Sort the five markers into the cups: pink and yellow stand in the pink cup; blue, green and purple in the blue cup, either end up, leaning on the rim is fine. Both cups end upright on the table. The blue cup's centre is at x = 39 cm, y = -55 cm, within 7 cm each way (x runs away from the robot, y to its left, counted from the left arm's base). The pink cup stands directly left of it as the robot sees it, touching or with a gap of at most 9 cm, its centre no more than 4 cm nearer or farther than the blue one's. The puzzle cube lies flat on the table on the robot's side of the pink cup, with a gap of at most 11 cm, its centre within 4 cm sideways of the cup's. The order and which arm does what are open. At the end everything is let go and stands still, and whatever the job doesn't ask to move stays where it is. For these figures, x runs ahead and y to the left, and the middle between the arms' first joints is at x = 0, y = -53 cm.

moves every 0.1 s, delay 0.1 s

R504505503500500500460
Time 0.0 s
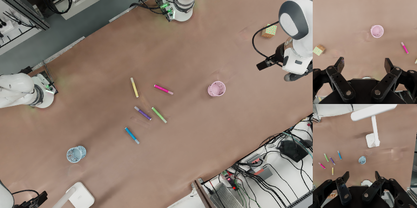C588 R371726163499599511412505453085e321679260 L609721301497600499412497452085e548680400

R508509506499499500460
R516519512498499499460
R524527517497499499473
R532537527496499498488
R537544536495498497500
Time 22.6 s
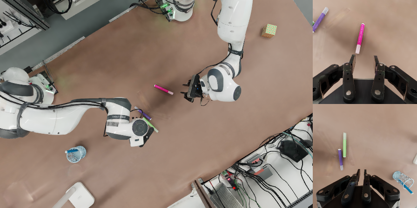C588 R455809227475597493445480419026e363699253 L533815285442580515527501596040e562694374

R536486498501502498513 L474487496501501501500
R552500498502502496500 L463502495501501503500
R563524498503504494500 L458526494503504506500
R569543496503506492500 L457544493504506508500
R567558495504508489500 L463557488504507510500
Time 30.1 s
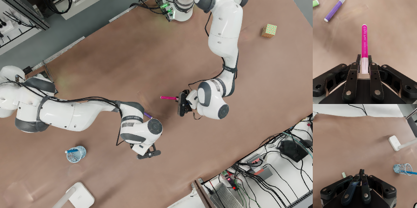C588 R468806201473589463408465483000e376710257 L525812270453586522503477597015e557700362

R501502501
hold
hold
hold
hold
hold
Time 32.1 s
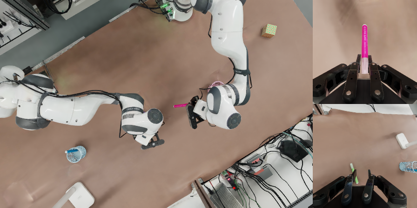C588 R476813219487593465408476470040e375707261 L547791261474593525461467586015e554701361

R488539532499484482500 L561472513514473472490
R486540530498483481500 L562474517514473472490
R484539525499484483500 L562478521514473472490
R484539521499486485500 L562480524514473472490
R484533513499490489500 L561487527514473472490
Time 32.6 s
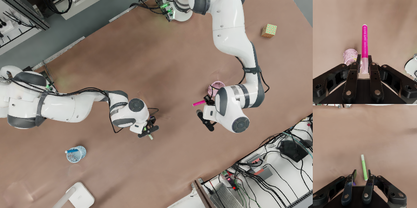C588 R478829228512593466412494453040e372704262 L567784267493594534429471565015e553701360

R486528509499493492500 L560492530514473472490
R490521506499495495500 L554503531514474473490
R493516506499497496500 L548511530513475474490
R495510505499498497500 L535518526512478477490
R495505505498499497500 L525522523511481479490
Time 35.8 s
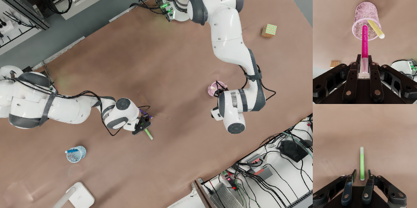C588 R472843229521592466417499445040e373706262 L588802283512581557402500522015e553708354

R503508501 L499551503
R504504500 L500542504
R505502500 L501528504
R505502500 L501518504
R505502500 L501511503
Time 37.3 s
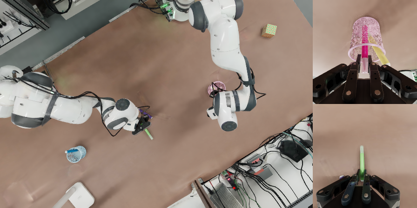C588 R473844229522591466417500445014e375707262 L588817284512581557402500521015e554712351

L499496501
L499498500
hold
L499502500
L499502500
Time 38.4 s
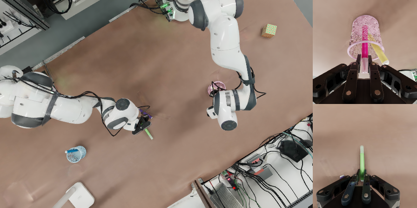C588 R473844229523591466417500444014e374706262 L588817284512582556402500522015e554711352

R493471496501499502490 L500499499500500500517
R487458494503498505490 L500498501500500500510
R469444488506495510490 L501493500
R453436485509493514490 L502487500
R434434480513490519490 L509478507
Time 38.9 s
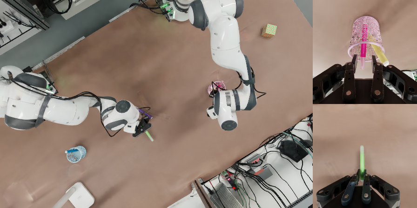C588 R469829224517594471419496442014e365699259 L588815284513582555402501522032e555709353

R421435478516488522490 L516471514
R413442478518486525490 L528470530500498500500
R412449480520484526490 L538471544500496501500
R413457482522484526490 L547478557498491500500
R416462483523484526490 L552484564495487499500
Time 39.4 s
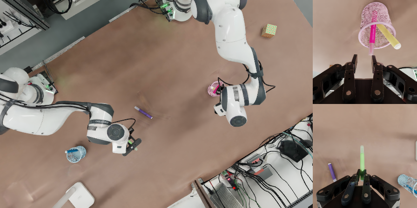C588 R438808210486598489432483429014e349689256 L601806295510583555401504513032e557702361

R421466482524484525490 L553491567492482497540
R424468481525484525490 L550496567490477496540
R426470480526484524490 L546500566488472495540
R427472478526485524490 L542502563486468495540
R428477476526485524490 L541504561485466495530
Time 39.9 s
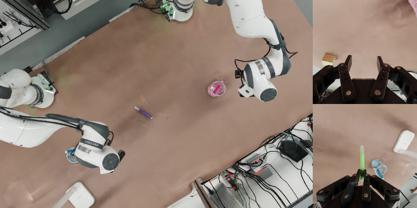C588 R408796200456589506450481415014e345687253 L623805317503588548402511486067e561693375

R427481472526484525490 L541505559485466494518
R430486470524484524490 L542507558484465494507
R434489470523485523490 L542509556484465494500
R444494475521487520490 L543510555484465494500
R453496480519489517490 L544511554484465493500
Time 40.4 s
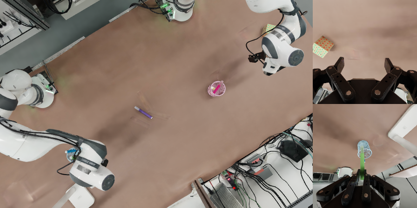C588 R377789187426566515471489405014e347691245 L644810344495596529422514439085e565687389

R467501487516492512490 L546513552484465493500
R478503492514493509490 L546514552485465493500
R489502498511495505490 L547517551486467493500
R496500501510497502490 L549520550486468493500
R499498503509498501490 L548525546488472494500
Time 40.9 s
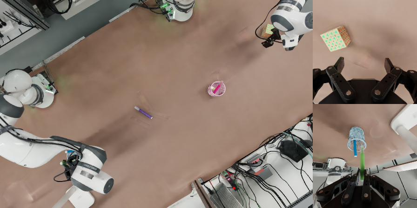C588 R369791183419557516476494403014e349694241 L660815365496599511452507413085e569687395

R500496502508498500490 L548530543490476495500
R500497502508498500490 L542534533493483497500
R500497502507498500490 L537537524495488498500
R501499502506498500490 L529532512497494498500
R501501502505499500490 L525527503
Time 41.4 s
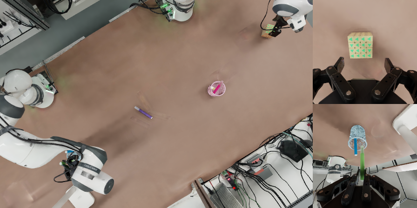C588 R369790183419556517478498402014e349695241 L671827380499600501475501403085e576690397

R501502502503500500490 L521516496
R502502503 L519508494
R502501503 L518502494
R502500503 L517500495
R501499502 L516501496
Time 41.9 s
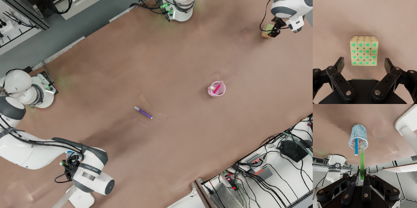C588 R369790183418555518479500402014e350695240 L672830380500600501476501403085e580693395

R500499502 L515501496
L514502498
R500500502 L510503500
R500500502 L505502501
R500500502
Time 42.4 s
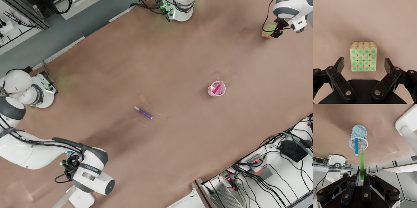C588 R369790183418555518479500402014e350695240 L676831379501600499475500403085e581694394

R500500502 L499499501
R500500502 L497497501
R500500502 L497497501
R500500502 L497498500
L497498499
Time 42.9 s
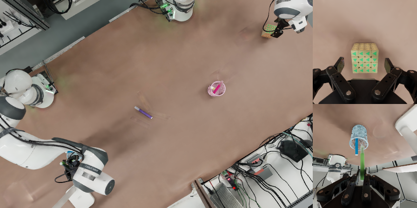C588 R369790183419555518479501402014e350695240 L676831380500600500475500403085e582694393

L497498499
L498498499
L498498499
L498498499
L494505500
L491513501
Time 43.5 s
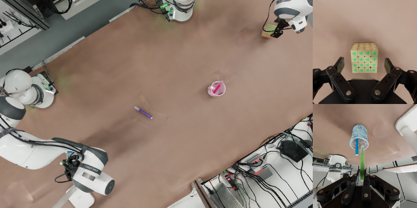C588 R369790184419555518478501402014e350695240 L676831379500600500475500403085e582695393

L491520502
L492526502
L496525502
L498523501
L500518500
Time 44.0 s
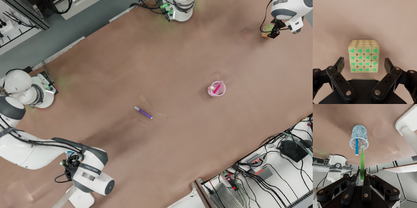C588 R369790184419555518478500402014e349695240 L673836380498600500475499403085e582695392

L501514500
L502510499
L502509499
L502508499
L502508499
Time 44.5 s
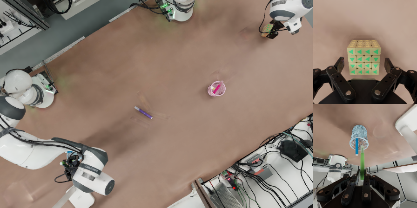C588 R369790184419555518478500402014e349695240 L673838380499600500475500403085e583696392

L501508500
L501506501
L501503502501499500460
L501500501501499500460
R499508499 L501498500501500500460
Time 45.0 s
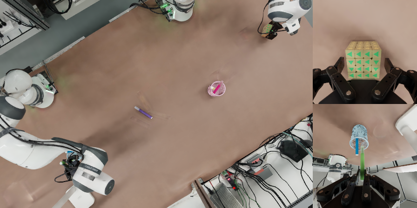C588 R369790184419555519478500402014e349695240 L673840380500600500475500403070e584697391

R499516498 L501497500500500500460
R499531498 L501492495500500500460
R500544497 L502487491500500500460
R500553497 L496477480500502500460
R501558497 L490467471501504500490
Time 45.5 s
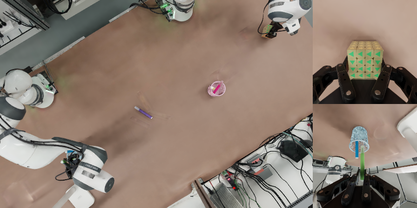C588 R368798185419556518478500402014e350697239 L674839378500600500474500403060e583696391

R501553497 L471458460501509501490
R501546497 L454453455501512501490
R502533496 L434454454501517501490
R502523495 L418457457501521501490
R502514494 L407463462500525502490
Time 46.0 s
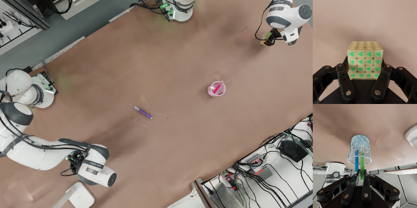C588 R368813186419555519478500403014e353701235 L662828360501600500457501410060e573690392

R503509494 L403468465500527502490
R503507494 L402472469500529501490
R503507494 L404475472501531500490
R502508494499499499518 L405478473500532500490
R502509494499499499518 L406480474500532500490
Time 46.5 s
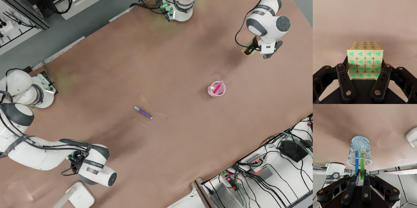C588 R368814186419556519478500403014e354702234 L628821343499600500427500431060e556681400

R501507495500499500518 L407482475500532499490
R500504496500499501508 L408484477500532499490
R504498497 L409486477500532499490
R509493497 L410487478500532499490
R522484502 L411489479500532499490
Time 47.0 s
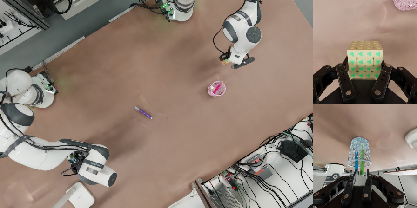C588 R368814185420556519478500403032e354702234 L593818330499600501406499466060e544678407

R535476507 L411490479500532499490
R555474519500500500500 L411492479499531499490
R570477529500501499500 L411493478499531500490
R582485537499504497500 L411495478499531500490
R588493540498505496500 L412496477499531501490
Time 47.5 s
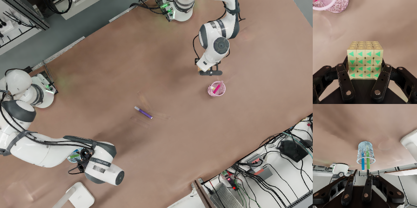C588 R389806194423561518476499403032e359704237 L555818319500600501401500511060e537678409

R589503542497508493508 L412499476499531501490
R589508542497510492508 L413502474499530501490
R588513542496512490508 L413507471500530501490
R588514542496513489500 L411512469501530501490
R588518542495513487500 L411518468501531501490
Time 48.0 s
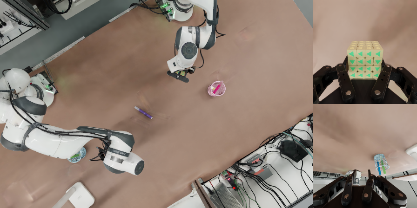C588 R419808210433571523464497407040e368710240 L524818313501600499411501545060e534679404

R589522543494513486500 L411522468501531501490
R588525544494513486500 L417527471501530501490
R588528545494512486500 L423530474502529500490
R587532545495512487500 L438533480501525500490
R586536545495511487500 L449534485501521500490
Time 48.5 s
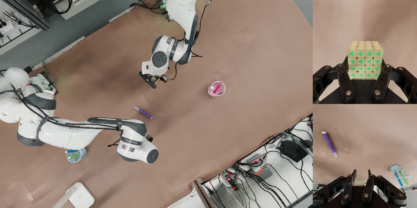C588 R450816227453585525448497414040e376718244 L493827306500600500433500575060e531683387

R580541542496510489500 L467531490501516500490
R574544540497508491500 L481526494500513499490
R560545532499506493500 L492518494500508499490
R550545525500505495500 L497513494499505499490
R535539515500503497500 L500508493499503498490
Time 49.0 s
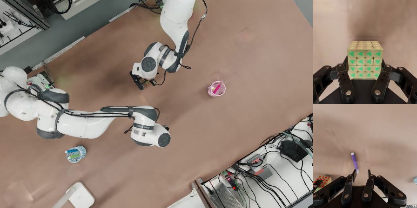C588 R475831242466591524439499421040e386732249 L484837305498600501444498583060e529688376

R524532508 L501507493499503498490
R516521503 L501506493
R511511501 L501506493
R507504501 L500505493
R505501503 L500504494
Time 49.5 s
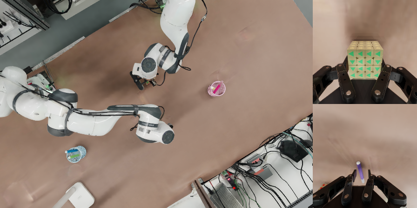C588 R479838242468591525438500422040e389741250 L484839305499600501445498584060e529689374

R504501503 L500503494
R502503504 L500502494
R500504503 L501501493
R499504501 L501501493
R499502499 L500501495
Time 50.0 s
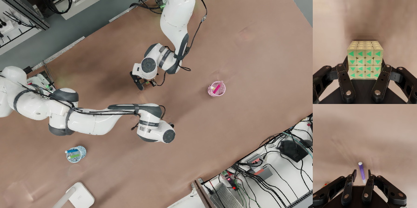C588 R480838244468591525438500421040e390743251 L484839304499600500447499585060e528690373

R499500498 L500501497
R499498498
R499498499
R499498500
hold
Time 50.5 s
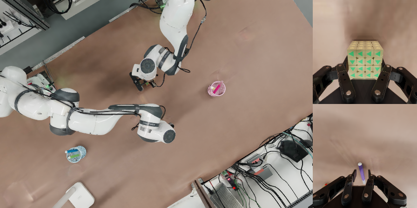C588 R481838243468591525438500421040e390744251 L484839303500600500447500584060e528690373

hold
hold
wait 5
R501501504500495500500
R503502507500490500500
R504507506500490500500
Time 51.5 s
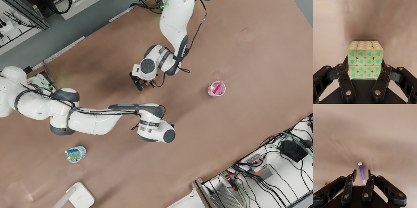C588 R480838245467591525440500420040e390745251 L484839303500600501446500584060e528690373

R505513502500492499500
R504520497500494499500
R501524494500496499500
R501521492500497499500
R502517493499497498500
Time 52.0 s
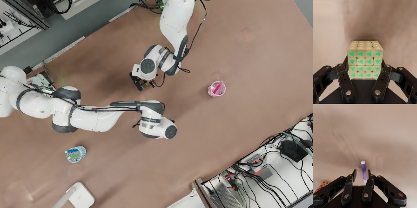C588 R479841247464590524443499418040e391747253 L484839303500600501446500584060e528690373

R505512493499497497500
R506509493499497497500
R505508493499497497500
R505508493499497497500
R505508493499497497500
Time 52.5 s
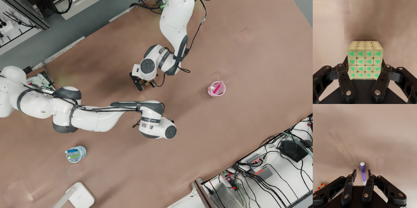C588 R480842247465591524443500418040e391748253 L484839303500600501446500584060e528690373

R503508494499497498500
R501507496
R500505498
R500502500501499500460
R500499501501500500460
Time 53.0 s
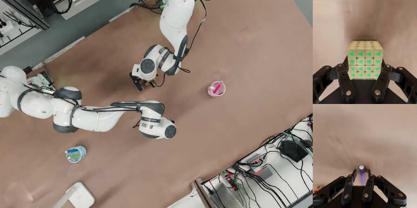C588 R480844245465591521446499416038e391748253 L484839303500600500446500584060e528690373

R501498501501500500462
R501496502501500500477
R501496504501500500486
R501496504501501500486
R501496504501501500486
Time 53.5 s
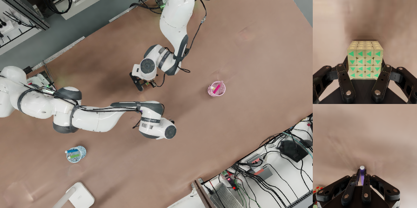C588 R480844245466591521446500416014e391748253 L484839303500600500446500584060e528690373

R501496504
R501496504
R501496504
R501496503
R501496502
R500496502
R500496502
R499497502
R498493501
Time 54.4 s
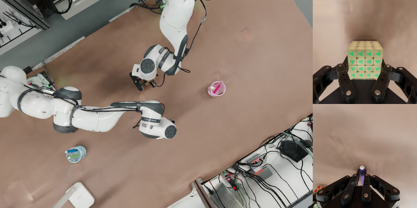C588 R481843245466592521446500416014e391747253 L484839303500600500446500584060e528690373

R498489501
R495479500499503501490
R491470499497505502490
R482461495493510504490
R472454491490513505490
R459452484485518507490
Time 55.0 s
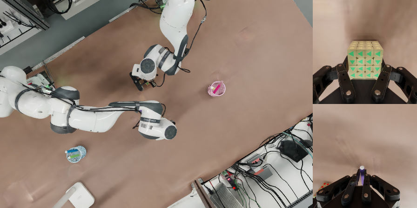C588 R481833244468592520440496420014e389739253 L484839304500600501446500584060e528690373

R450453478481522507490
R443457473477525507490 L499500500500500500525
R438462471475527508490 L499500500500500500525
R435467468473528508490 L499499500500500500525
R435471467472528508490 L500498500500499500519
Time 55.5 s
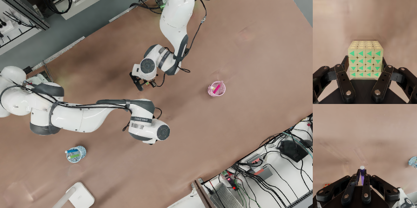C588 R465816236463592509420473447014e380717255 L484839304500600501446500584077e528690373

R437474466471527507490 L500494497500499500508
R438475466471527507490 L500489494
R438477466471527506490 L501477487
R438477466472528506490 L502466480
R437477466472528506490 L511451471
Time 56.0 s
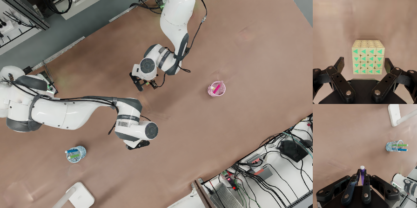C588 R445806225454589494412454491014e370703259 L485834301501600499445501584085e529688376

R436477466472528507490 L519442465
R435477466473528507490 L535438462
R436477466473527507490 L546439462501502502500
R436478466473527507490 L557447465501502503460
R436478467473527508490 L563454468502502503460
